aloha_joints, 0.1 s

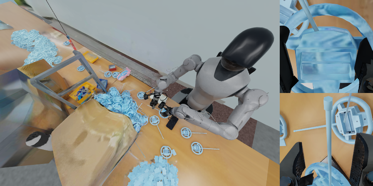R joints -74 -68 91 -120 -47 57 79, 457 -231 193, 60 27 -75, -48 -63 -62, 45. L joints 19 -81 -14 -84 28 -10 -63, 396 -133 158, 9 -49 -87, -98 -19 0, 57. Camera 810 -7 1143, -33 -39 -86, -76 65 0
[0.333, -1.406, -0.237, -1.467, 0.487, -0.173, -1.097, 0.47, -1.299, -1.192, 1.593, -2.096, -0.826, 0.999, 1.380, 0.37]

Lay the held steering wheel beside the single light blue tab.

[0.346, -1.368, -0.236, -1.517, 0.490, -0.163, -1.098, 0.13, -1.301, -1.169, 1.642, -2.127, -0.848, 1.000, 1.450, 0.38]
